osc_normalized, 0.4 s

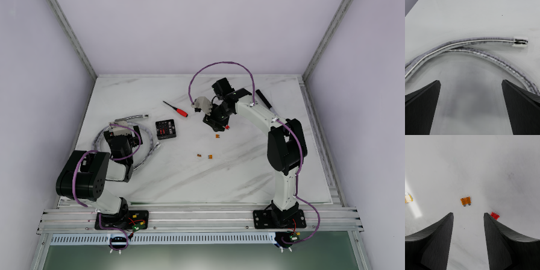R 378 -66 92, 17 44 -88, 97 -24 6, 42. L 356 335 63, 94 26 -21, 25 -97 -6, 84. Camera -169 5 945, 50 -1 -86, -1 -100 1

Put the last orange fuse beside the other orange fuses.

[0.018, -0.026, -0.127, -0.030, 0.034, 0.124, 0.00, 0.000, 0.000, 0.000, 0.000, 0.000, 0.000, -1.00]
